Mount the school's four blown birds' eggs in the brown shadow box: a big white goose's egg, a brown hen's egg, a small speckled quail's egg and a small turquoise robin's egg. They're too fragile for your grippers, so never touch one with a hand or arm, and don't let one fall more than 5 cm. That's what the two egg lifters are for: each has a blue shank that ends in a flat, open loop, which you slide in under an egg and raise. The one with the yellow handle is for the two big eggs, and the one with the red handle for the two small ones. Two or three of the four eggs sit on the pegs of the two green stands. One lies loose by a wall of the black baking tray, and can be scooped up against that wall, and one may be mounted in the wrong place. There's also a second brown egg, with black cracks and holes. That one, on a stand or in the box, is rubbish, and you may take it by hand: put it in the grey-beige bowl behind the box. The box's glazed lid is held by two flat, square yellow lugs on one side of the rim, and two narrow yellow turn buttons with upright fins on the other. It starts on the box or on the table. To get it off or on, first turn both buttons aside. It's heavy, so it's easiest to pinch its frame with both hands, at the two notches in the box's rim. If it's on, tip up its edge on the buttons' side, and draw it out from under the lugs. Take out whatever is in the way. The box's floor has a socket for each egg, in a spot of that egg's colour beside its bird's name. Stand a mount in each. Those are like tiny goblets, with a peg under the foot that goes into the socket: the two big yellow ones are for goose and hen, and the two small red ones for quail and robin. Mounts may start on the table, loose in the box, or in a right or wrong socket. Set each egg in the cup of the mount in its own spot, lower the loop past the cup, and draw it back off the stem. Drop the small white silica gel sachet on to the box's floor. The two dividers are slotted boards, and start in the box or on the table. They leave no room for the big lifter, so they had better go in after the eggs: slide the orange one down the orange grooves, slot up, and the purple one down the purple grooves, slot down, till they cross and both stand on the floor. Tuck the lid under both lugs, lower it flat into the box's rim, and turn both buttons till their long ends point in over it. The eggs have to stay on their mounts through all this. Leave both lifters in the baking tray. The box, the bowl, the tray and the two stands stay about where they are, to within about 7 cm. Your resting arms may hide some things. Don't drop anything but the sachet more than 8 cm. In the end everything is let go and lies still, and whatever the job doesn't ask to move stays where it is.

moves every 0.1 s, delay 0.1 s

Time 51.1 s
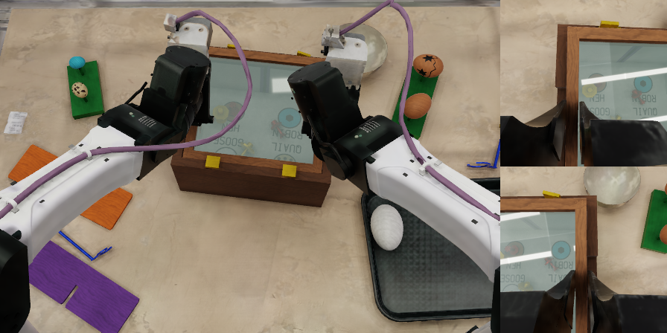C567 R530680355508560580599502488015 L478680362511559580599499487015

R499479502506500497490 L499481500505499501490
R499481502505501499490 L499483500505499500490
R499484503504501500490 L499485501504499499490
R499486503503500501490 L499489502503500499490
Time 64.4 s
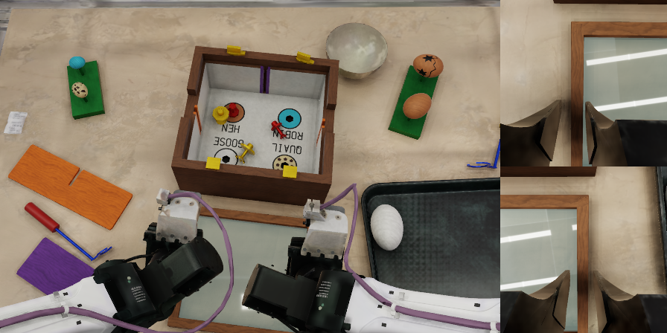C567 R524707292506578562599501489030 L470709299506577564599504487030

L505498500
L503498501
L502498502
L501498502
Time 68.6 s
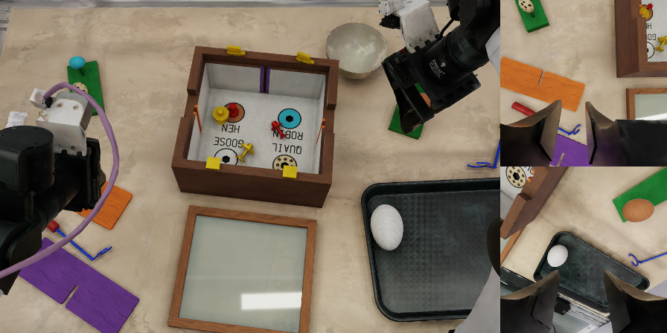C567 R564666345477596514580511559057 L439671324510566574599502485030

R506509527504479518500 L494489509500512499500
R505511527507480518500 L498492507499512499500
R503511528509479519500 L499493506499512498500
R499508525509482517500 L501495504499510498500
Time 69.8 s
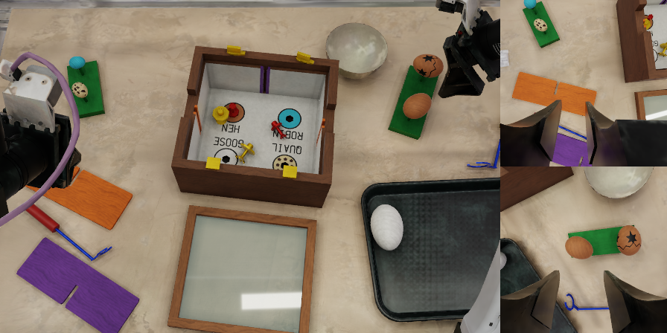C567 R582677368444580521547510588057 L432665329517565574597501476030

R502512534520490513500 L502500500
R502512532520491513500
R500513528518491512500
R498515526517492512500
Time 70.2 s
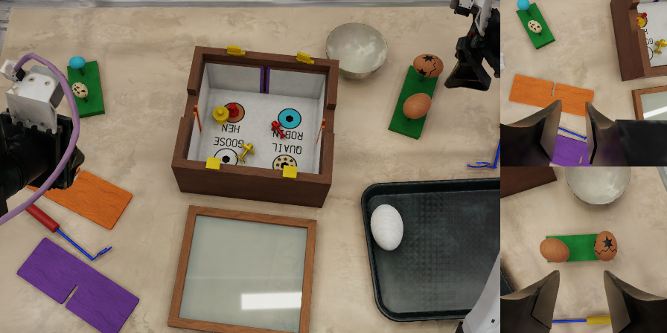C567 R586680376438573530541497591057 L433665329520565573596501473030

R497517522514493512500
R495516517511494511500
R495514515510494510500
R494513513508495510500
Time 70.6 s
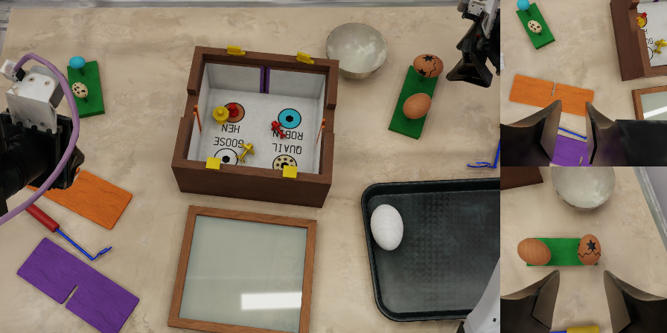C567 R589683381435567536537486592057 L433665329520565573596501473030

R494513512508495510500
R494515511507496510500
R494515510506496510500
R494514509506496509500
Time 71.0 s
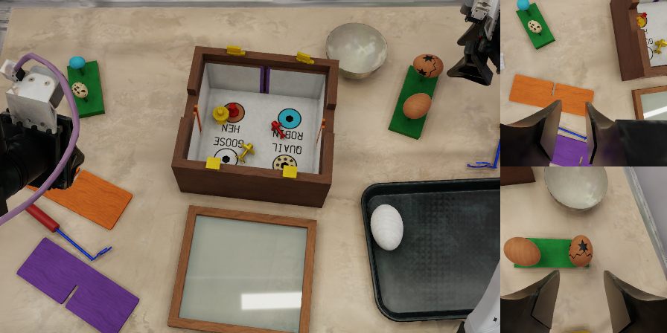C567 R590684384433563539535481592057 L433665329520565573596501473030

R493510508505496509500
R491510505503496509500
R490509503502496509500
R490509502501497509500
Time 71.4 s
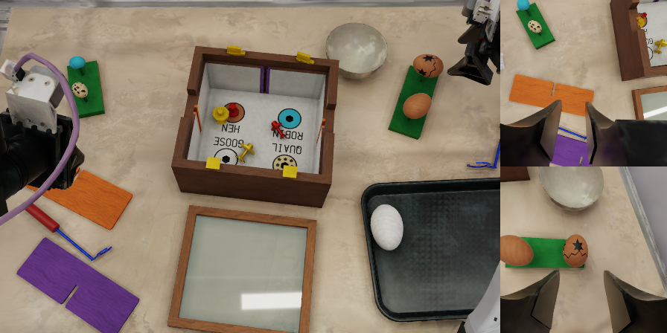C567 R591685385433562541534477591057 L433665329520565573596501473030

R490508502501497509500
R490507502501497509500
R491508501500497508500
R493506500500498507500
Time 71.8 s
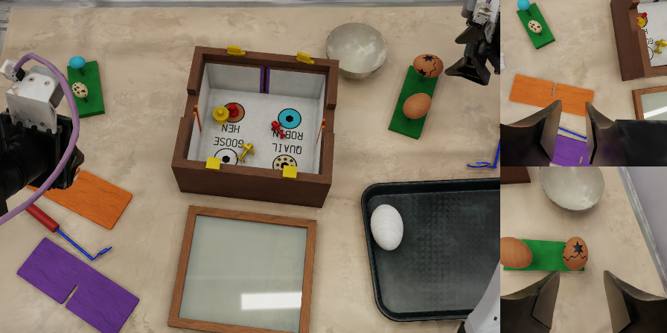C567 R590686386430559540534478591057 L433665329520565573596501473030

R495501500500499505500
R497495500
R498495500
R499496500
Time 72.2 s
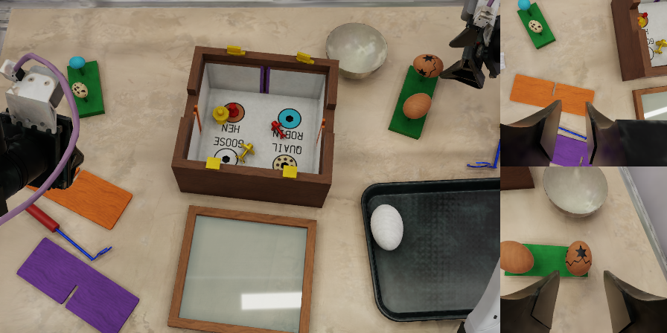C567 R588688386427556539534480592057 L433665329519565574596501474030

R500497500
R501497500
R501498500
R501498500
R501497500
R501498500
R501498500
R501498501
R501498501
R501498501
R501498501
R501498501
R501498501
R498500502501500500500
R495503503502500501500
R493506503502500503500
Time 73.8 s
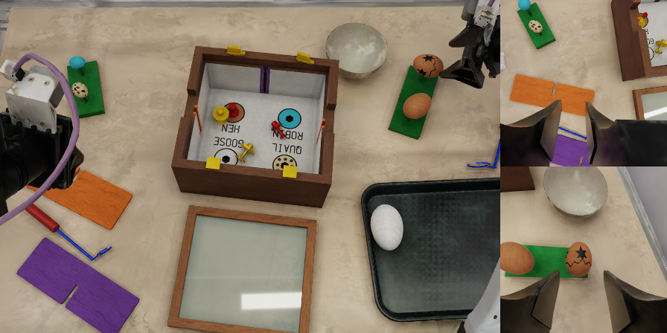C567 R588688386426555539534479592057 L433665329519565574596501474030

R492510502502500504500
R491508502502500505500
R489504503503500506500
R488500503504500507500
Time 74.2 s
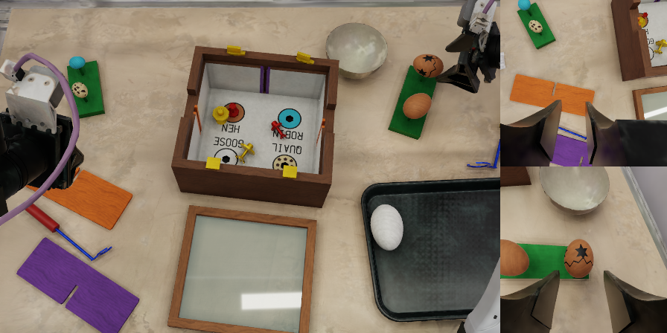C567 R588693387426554540535480592057 L433665329519565574596501474030

R486500503504500508500
R486498503504500507500
R486495504505499507500
R485494504505499506500
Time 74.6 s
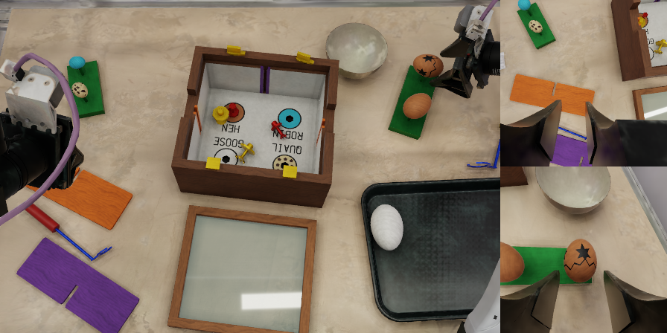C567 R587697387425551542537481591057 L433665329519565574596501474030

R484494504505499506500
R485494502504498505500
R486493502504498505500
R486493502503498504500
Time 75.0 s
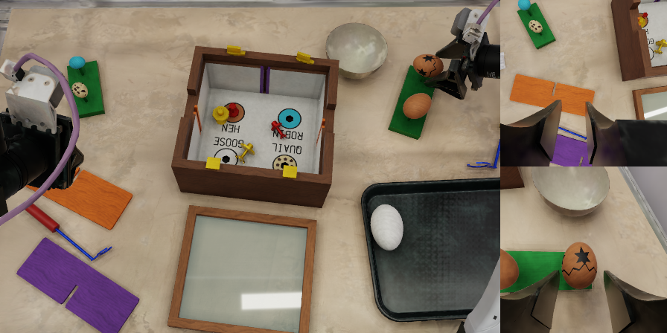C567 R586699389424548543538480590057 L433665329519565574596501474030

R487495500502498504500
R485498499501498504500
R485501499501498504500
R486501498501498504500
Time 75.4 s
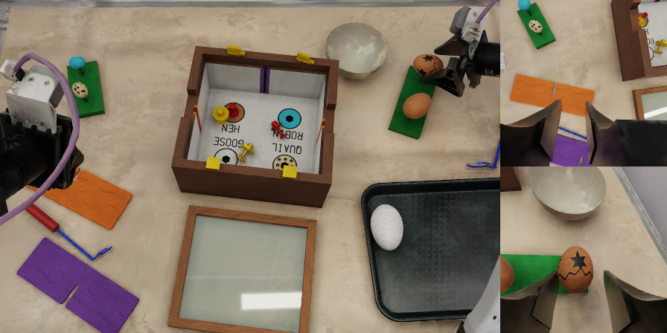C567 R585699390423547544538478590057 L433665329519565574596501474030

R487499498501498503500
R489497498501498503500
R489497497500498503500
R489497496500498503500
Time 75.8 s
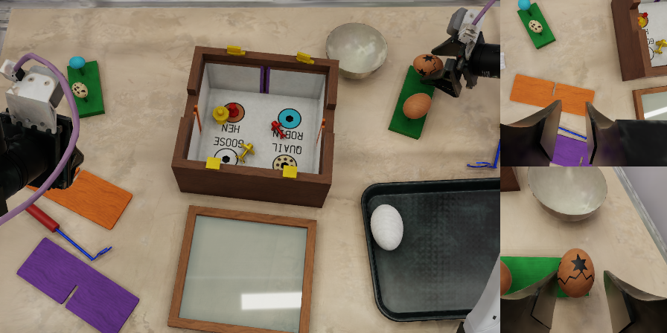C567 R584700390423546544538478590057 L433665329519565574596501474030

R489497496500498503500
R490497496500499503500
R494494498
R498492500
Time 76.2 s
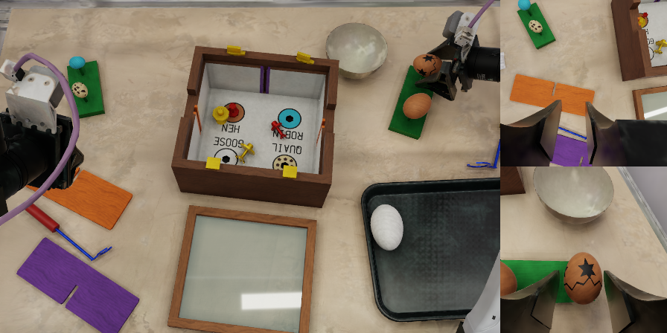C567 R582701389422545543538480590057 L433665329519565574596501474030

R501492502
R502496501
R502500500
R502503500
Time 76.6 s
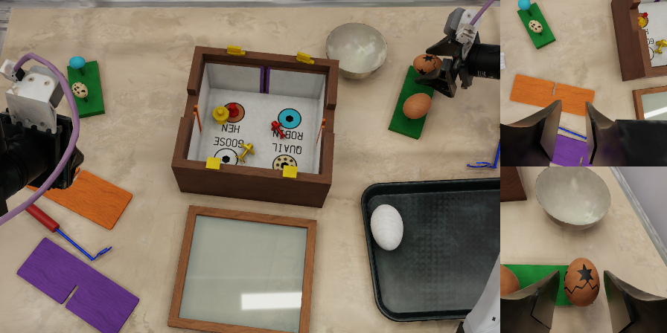C567 R581698389421544544538478590057 L433665329519565574596501474030

R501503499
R501503499
R501503499
R501503500
R501503500
R501503500
R501503500
R501503500
R501503500
R501502500
R501502500
R501502500
R501502500
R501502500499500500476
R501502500499500500476
R501502500499500500483
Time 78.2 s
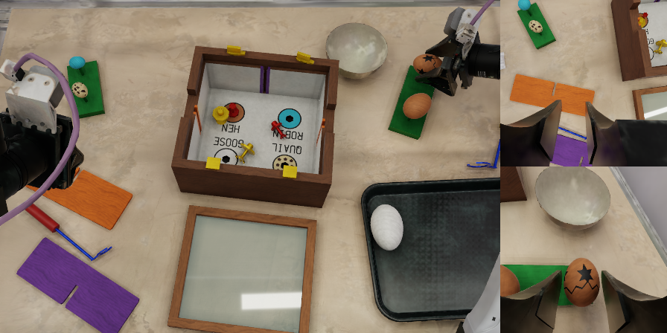C567 R581698389421543544538479590047 L433665329519565574596501474030

R500502500499500500492
R500502500500500499492
R500502501500500499492
R501501501
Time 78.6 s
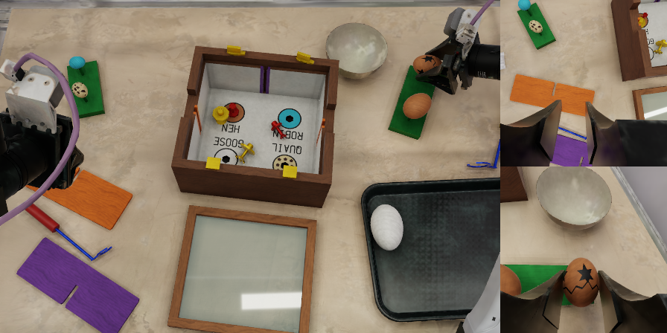C567 R581698389421544543538479590042 L433665329519565574596501474030

R502501501
R502501501
hold
hold
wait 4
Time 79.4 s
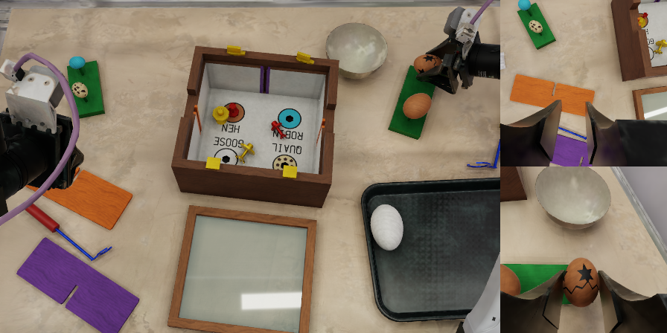C567 R581698389422544543538479590042 L433665329519565574596501474030

hold
R504493498
R509484496
R513473494
R515465491
R502469493497504500490
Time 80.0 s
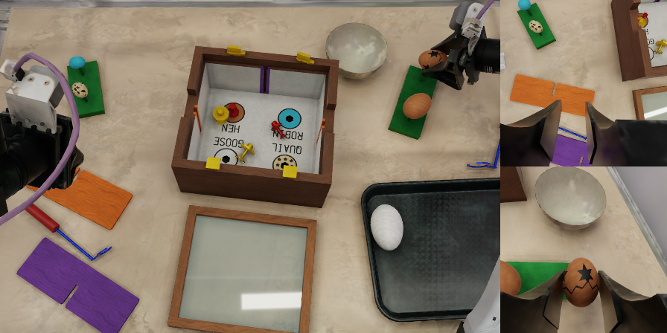C567 R584694390422545544538478590042 L433665329519565574596501474030

R486475496493508500490
R472482501490513499490
R463479508490517498490
R461475514492519496490
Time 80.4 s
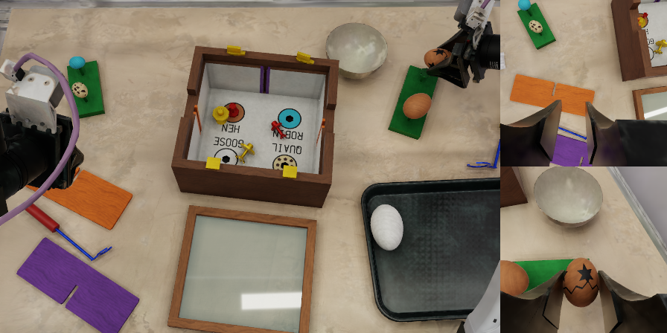C567 R583692388426549545544486589042 L433665329519565574596501474030

R465476518492522496490
R471479518492524496490
R473483517491526496490
R473484515491526496490
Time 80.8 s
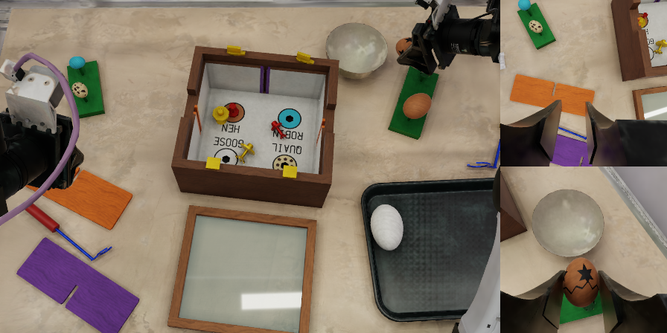C567 R570689393436558550556492582042 L433665329519565574596501474030

R472481515491526496490
R472476518493525496490
R474473521494525496490
R474482519492526496490
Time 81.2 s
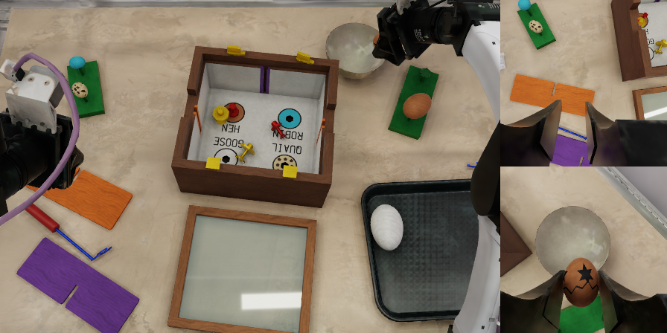C567 R559687396449566555571496570042 L433665329519565574596501474030

R474499514488526497490
R482520506487522498490
R490531501489517498490
R500525498493512499490
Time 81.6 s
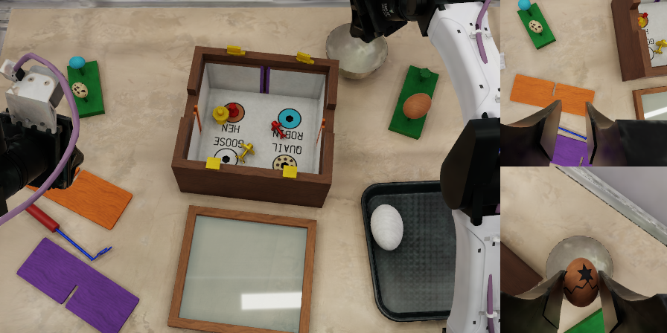C567 R550685402462572558582498557042 L433665329519565574596501474030

R504521501497509499490
R505521502499506500490
R503523502500505500490
R502520504502504500490
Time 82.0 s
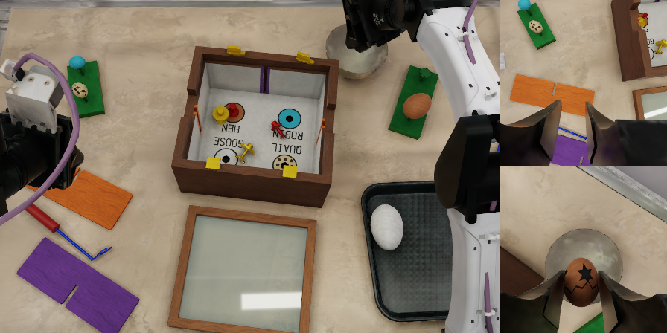C567 R550691400466576555585500552042 L433665329519565574596501474030

R502511507503503500490
R501506508504503501490
R501504508505503501490
R501507507504503501490
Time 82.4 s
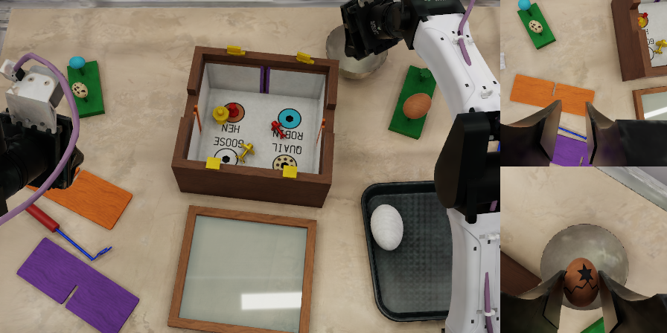C567 R550696400467577555586500551042 L433665329519565574596501474030

R501511505503503501490
R501508506503502501490
R501506506503502501490
R501504505503502500490
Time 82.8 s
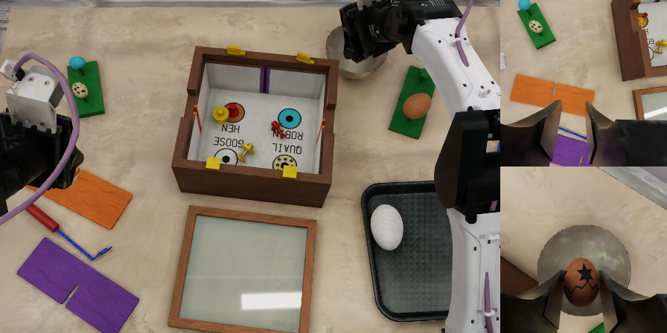C567 R550698400467576556586500551042 L433665329519565574596501474030

R501505504502502500490
R501505504502502500490
R501505504502502500490
R501505503502502500490
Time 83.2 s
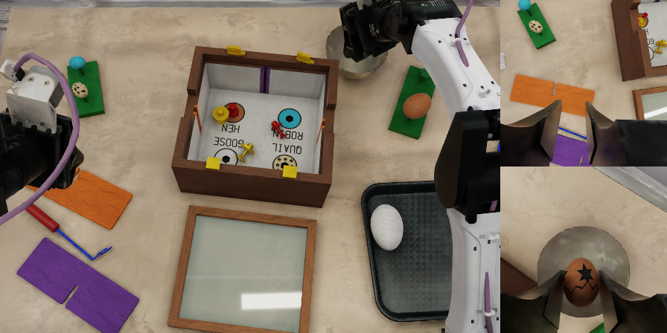C567 R550698401467576556586500551042 L433665329519565574596501474030

R501505503
R501502502
R500497503
R500497502
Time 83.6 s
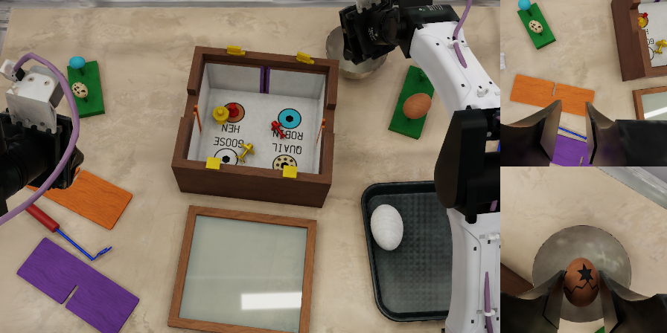C567 R550700401468575557587499550042 L433665329519565574596501474030

R500498500
hold
R500498499
R500497499
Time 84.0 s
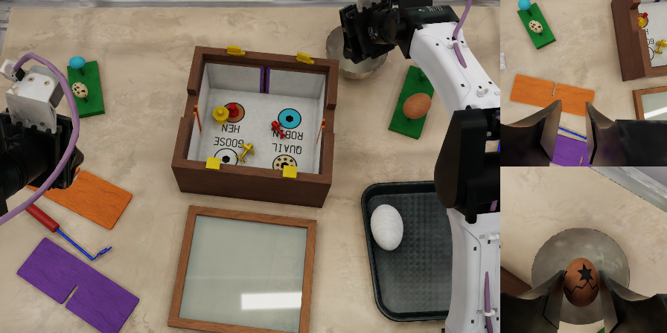C567 R551700402468575558587499549042 L433665329519565574596501474030

R500497499
R500497499
R500497499
R500497499
R500497499
R500497500
R500498499
R500498499
R500497500
R500498500
R500497500
R500497501
R500497501
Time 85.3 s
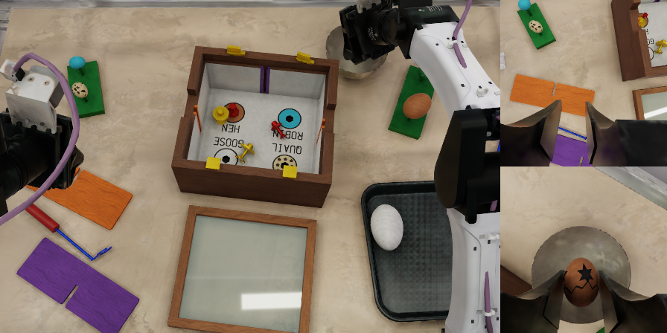C567 R551700401468575557587499549042 L433665329519565574596501474030

R500497501
R500497501501500500517
R500497501501500500517
R499497501501500500515
R500497501
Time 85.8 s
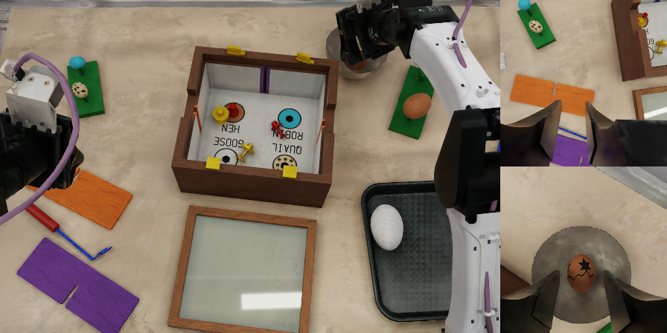C567 R551700401468575557587499549057 L433665329519565574596501474030

R500487501
R499478501
R500464501
R499452502
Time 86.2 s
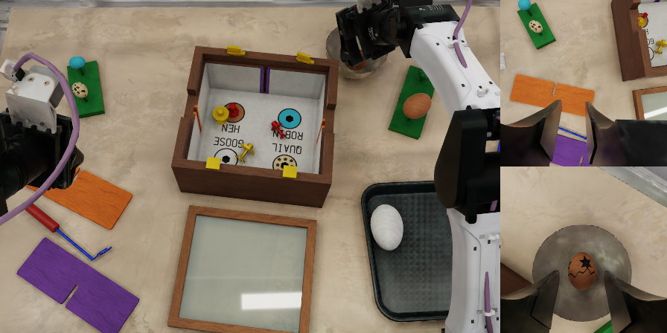C567 R551699401468576557587500549058 L433665329519565574596501474030

R499448500502500501486
R499452495500499500486
R493461481498495500489
R488466470497490499500
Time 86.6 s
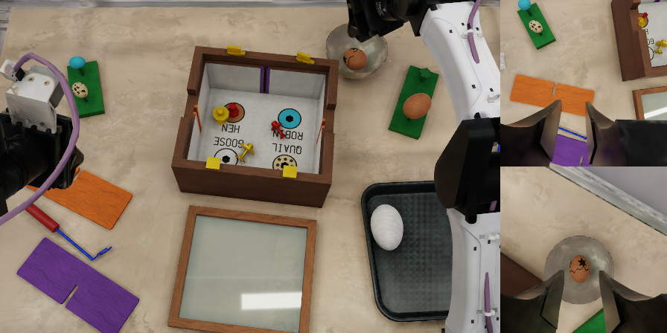C567 R550682403468573561587498549045 L433665329519565574596501474030

R481479459497485499500
R474484453498480498500
R470488452500478499500
R468490456502476499500
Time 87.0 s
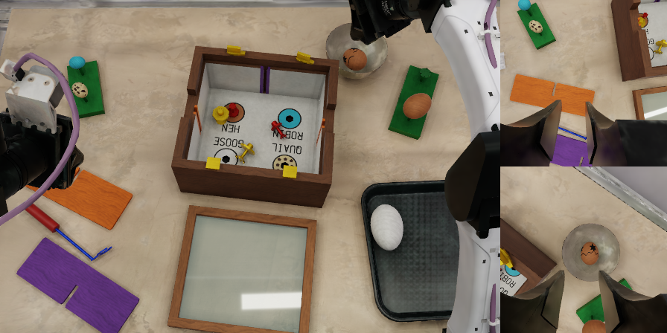C567 R548674392463574556582498558044 L433665329519565574596501474030

R468494459503475499500
R472497468504478500500
R470499469505476500500
R468500467505474500500
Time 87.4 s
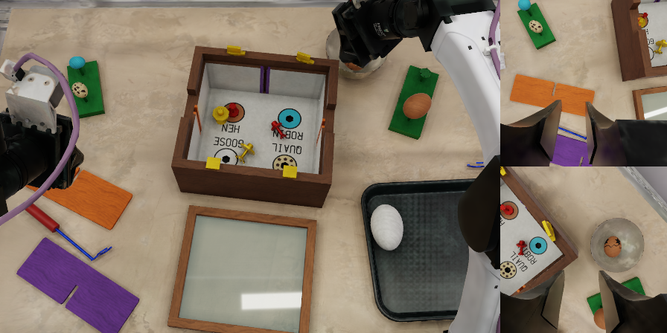C567 R541671379454575548569496573044 L433665329519565574596501474030

R473501475504478500500
R469502475504476500500
R466504475504474500500
R462511473503471500500
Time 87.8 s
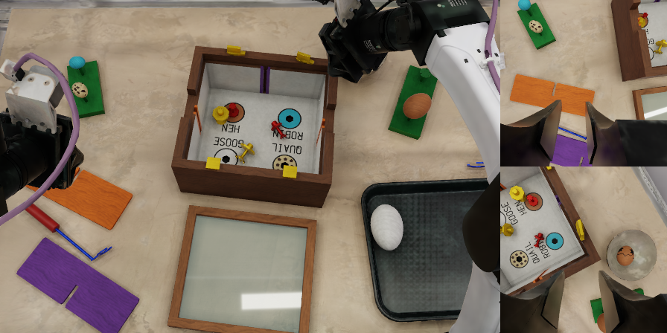C567 R534670372446573541553492584044 L433665329519565574596501474030

R458513473502469500500
R455515476502468500500
R453519480501468499500
R450525487501469499500
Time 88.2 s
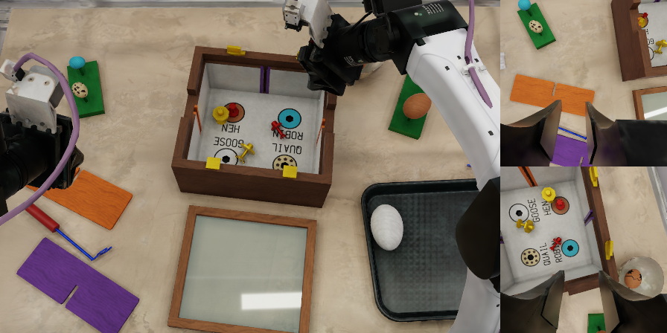C567 R523671366438572530529486595044 L433665329519565574596501474030

R448530493500469499500
R459531494498476499500
R462533495497478499500
R462533495497478499500
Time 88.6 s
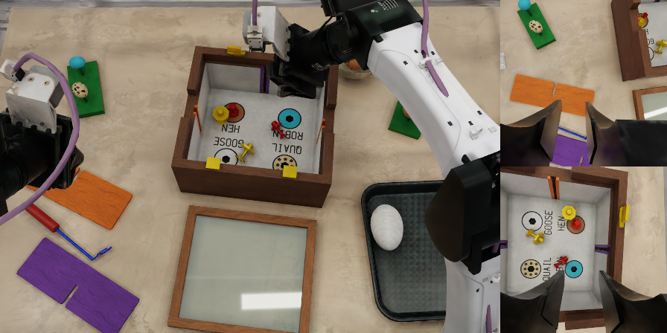C567 R510675365433573517504482598044 L433665329519565574596501474030

R460531497498478499500
R462537493497480499500
R470539488495484499500
R478536488494487499500
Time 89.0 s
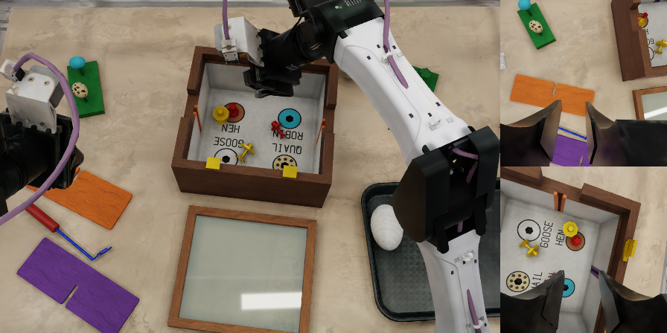C567 R500681367433574508487478597044 L433665329519565574596501474030

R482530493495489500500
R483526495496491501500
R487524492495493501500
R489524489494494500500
